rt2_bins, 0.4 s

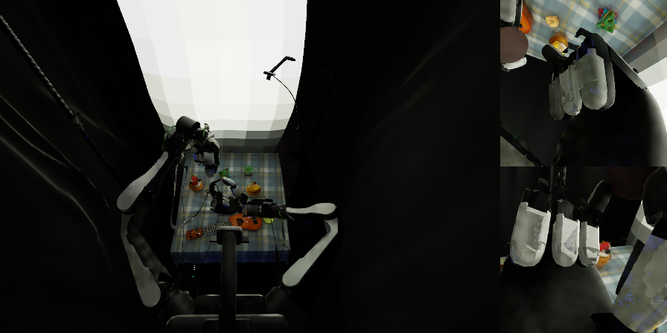R 416 56 215, 79 35 50, 25 -93 26, 36, tips 41 105 71, 45 47 83, 26 79 3, 39 82 -12, 57 74 -22. L 443 79 253, -70 -38 -61, 69 -10 -72, 54, tips 21 -113 82, 23 -37 89, 19 -76 14, 35 -76 4, 52 -75 -7. Camera -110 -32 1122, 55 -4 -83, -4 -100 2

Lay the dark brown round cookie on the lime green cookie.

0 128 128 128 127 128 128 196 128 128 128 128 128 128 128 128 128 128 128 128 128 128 128 125 122 122 128 127 129 91 128 128 128 128 128 128 128 128 128 128 128 128 128 128 128
